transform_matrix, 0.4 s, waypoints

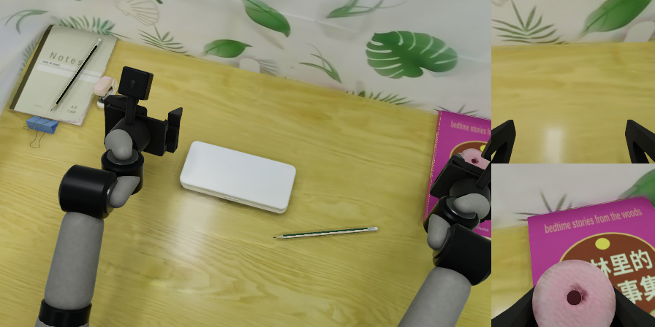R 553 -361 78, 80 -23 -56, -27 -96 1, 46. L 543 192 104, 83 -9 -56, -11 -99 0, 79. Camera 209 -34 804, 35 7 -94, 20 -98 0
right matrix: 0.536 -0.271 0.800 0.553 -0.144 -0.963 -0.229 -0.361 0.832 0.008 -0.555 0.078; gripper: 0.046
left matrix: 0.552 -0.106 0.827 0.543 -0.063 -0.994 -0.086 0.192 0.832 -0.005 -0.555 0.104; gripper: 0.079

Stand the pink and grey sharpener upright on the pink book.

right matrix: 0.527 -0.286 0.800 0.552 -0.151 -0.958 -0.243 -0.372 0.837 0.007 -0.548 0.081; gripper: 0.041
left matrix: 0.552 -0.106 0.827 0.543 -0.063 -0.994 -0.086 0.192 0.831 -0.005 -0.556 0.104; gripper: 0.080
